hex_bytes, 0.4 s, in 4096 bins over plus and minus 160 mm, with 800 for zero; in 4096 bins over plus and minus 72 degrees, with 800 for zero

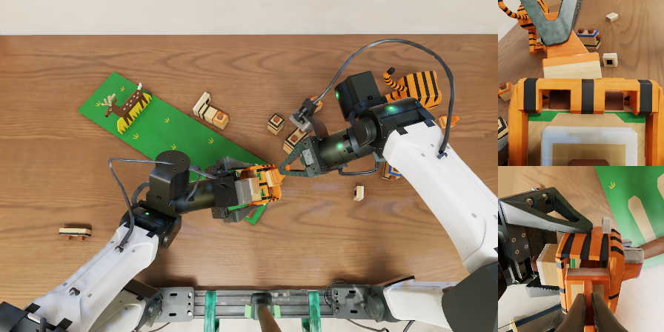R 72 574 191, -77 62 -13, 56 77 31, 5. L 12 619 170, 91 33 26, 18 24 -95, 78. Camera 784, 0 95 33, 100 0 0

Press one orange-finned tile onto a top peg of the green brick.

8498487EC7C3831802FFF8168677FD7D5815806983
